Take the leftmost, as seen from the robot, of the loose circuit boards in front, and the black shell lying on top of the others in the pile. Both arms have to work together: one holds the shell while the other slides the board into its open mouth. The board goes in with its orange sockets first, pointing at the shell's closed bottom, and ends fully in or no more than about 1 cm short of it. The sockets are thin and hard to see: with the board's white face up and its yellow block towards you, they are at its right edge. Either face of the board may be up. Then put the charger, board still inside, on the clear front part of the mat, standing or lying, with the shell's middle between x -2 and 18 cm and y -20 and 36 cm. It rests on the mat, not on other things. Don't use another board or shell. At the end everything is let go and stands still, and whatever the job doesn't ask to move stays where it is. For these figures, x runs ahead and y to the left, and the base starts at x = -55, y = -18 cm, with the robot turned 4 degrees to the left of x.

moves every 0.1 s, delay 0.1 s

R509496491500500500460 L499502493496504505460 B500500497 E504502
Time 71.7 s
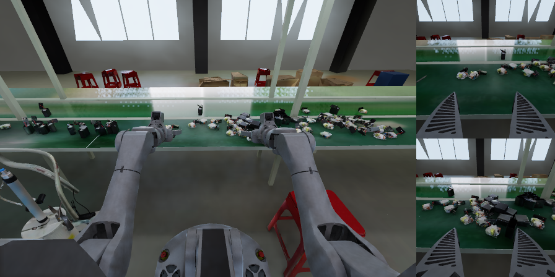C533 R565612438498545589600499502119e558590281 L454611439500545589600500500119e442588283 E500533

R517492481500500500460 L498504485491508511460
R533493467499500500476 L491504475485515519468
R543494458 L488504468482520523494
R550499454487502496500 L478503465482523524500
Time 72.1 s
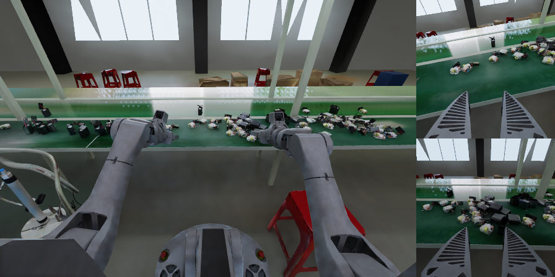C533 R574608430498544590600500503075e563592278 L457614431506559580597516481070e432581288 E500533

R550506454480503493500 L477502466482525523500
R531495475482503495500 L476496482490513514500
R528497479475499488500e623436546 L474492485492514512500
R536501469464495479500e636397564 L490503470485525514500
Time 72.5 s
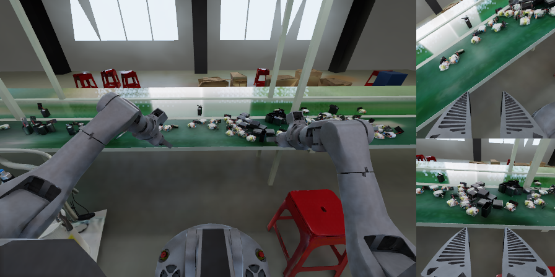C533 R586609418501558581600495502075e578590280 L454617418512577563580531448068e410559296 E500533

R554504454455487469500e644357571 L479496471485529515500
R578506439447482459500e639317575 L477488476488530513500
R613508425442480452500e620285574 L481488476489533509500
R661508416440482447500e590272566 L484490475489534507500
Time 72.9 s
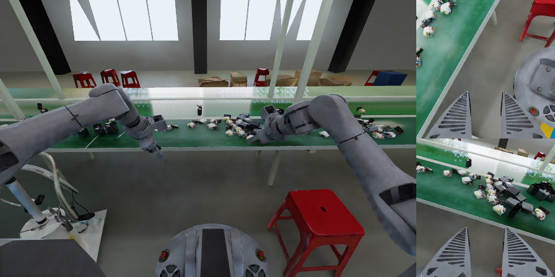C533 R560611418489571569593482533075e595575294 L451622402518592535543525413068e401535299 E500533

R690508410438483446500e557279554 L486495473489535504500
R696506416445493453500e541307537 L493496486494521501500e501478505
R701500424452501459500e531333522 L495496500499506500500e500482503
R702493434460507464500e524358511 L498491507
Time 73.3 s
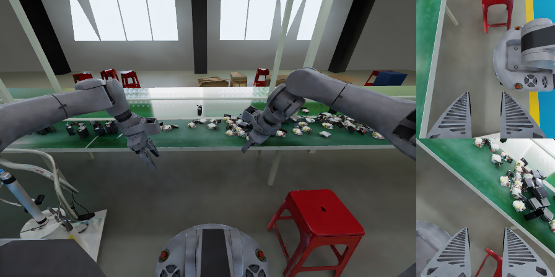C533 R555616409494586550574470560075e607546310 L448622392524596514507513401068e400525301 E500533

R697485446467511468500e519383503 L499495504
R685480445463501466500e497391508 L498502485495515500500
R653476441457491468500e472408516 L496505469490530498500e512479515
R620475439452481470500e451433524 L493505466489537496500e528463529
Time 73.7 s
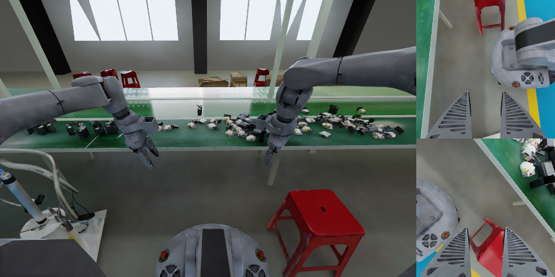C533 R580622396511596525564474572075e609521314 L447624387526596506493508401068e402521303 E500533

R594474436453485473500e444456526 L495489484495530494500
R578471433455490475500e440474526 L496484493498524494500e542470532
R563465450465494479500e451482520 L499484503500513497500
R543464470477496484500e465487514 L503484514503505499500
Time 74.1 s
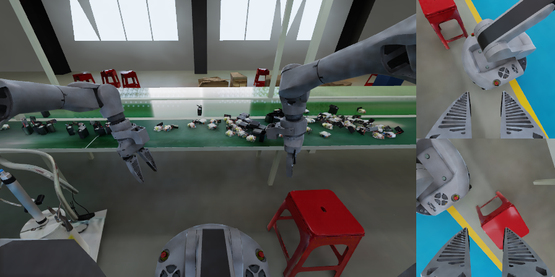C533 R599625380525596492552493585075e599511320 L445626376531594484458498409068e413512313 E500533

R521471491490497490500e479492507 L502495504
R502488504499498497500
R499498502
R499498502
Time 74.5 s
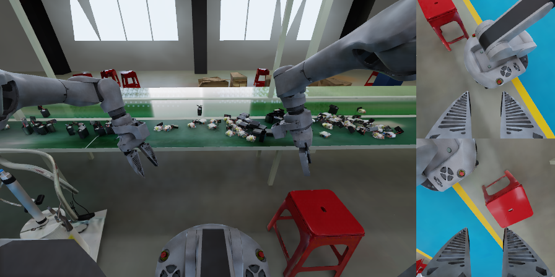C533 R607617375537591479549500587075e592508323 L445623378531594485456500410068e415510315 E500533

R499498502
R500499502
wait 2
B505501500
B510503500
B514504500
B518505500
B520506500
B521506500
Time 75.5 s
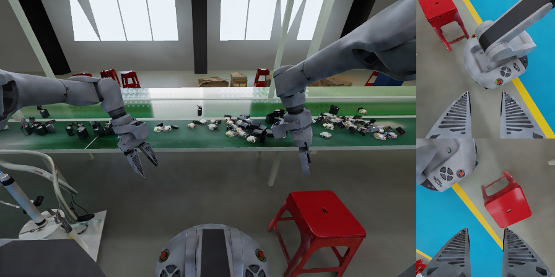C533 R607617375537591479549500587075e592508323 L445623378531594485456500410068e416510315 E500533

B521506500
B521506500
B521507500
B521507500
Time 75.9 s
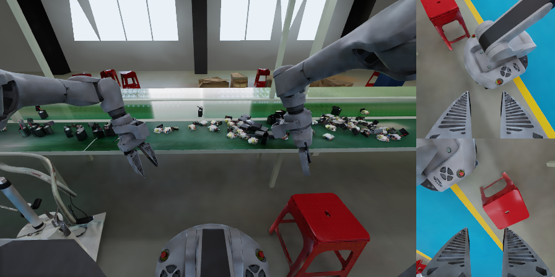C533 R607617375537591479549500587075e592508322 L445623378531594485456500410068e416510315 E500533

B521507500
B521507500
B521506500
B521506500
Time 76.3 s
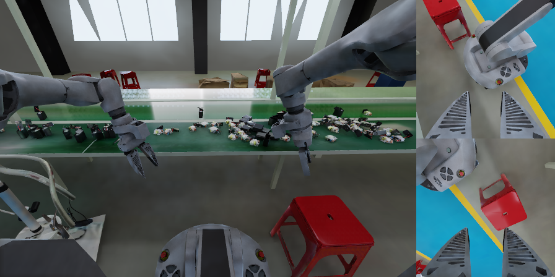C533 R607617375537591479549500587075e592508322 L445623378531594485456500410068e416510315 E500533

B522506500
B522507500
B522507500
B521507500
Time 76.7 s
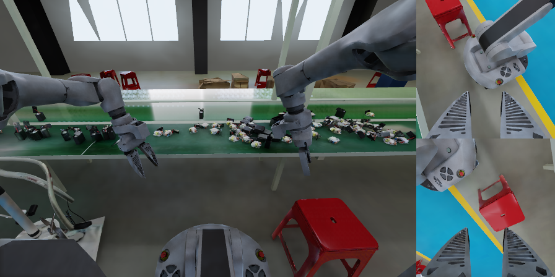C533 R607617375537591479549500587075e592508322 L445623378531594485456500410068e416510315 E500533

B521507500
B521507500
B521506500
B521506500
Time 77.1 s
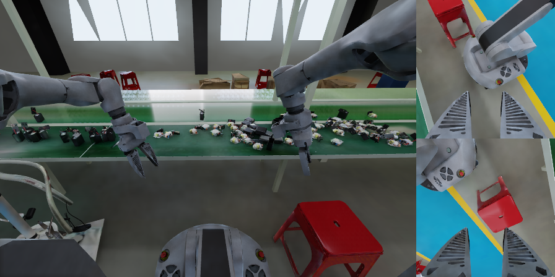C533 R607617375537591479549500587075e592508322 L445623378531594485456500410068e416510315 E500533

B521506500
B521507500
B521507500
B521507500
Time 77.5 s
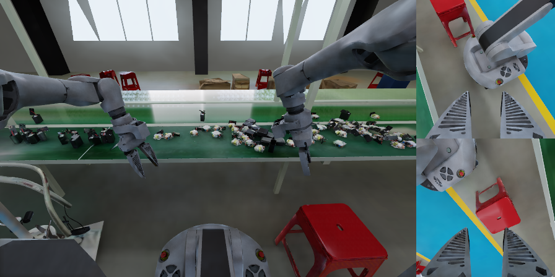C533 R607617375537591479549500587075e592508322 L445623378531594485456500410068e416510315 E500533

B522507500
B522506500
B522506500
B521506500
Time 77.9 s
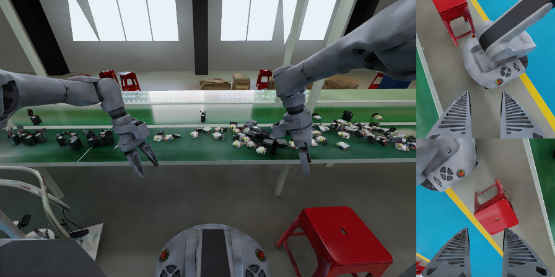C533 R607617375537591479549500587075e592508322 L445623378531594485456500410068e416510315 E500533

B521507500
B521507500
B521507500
B521507500
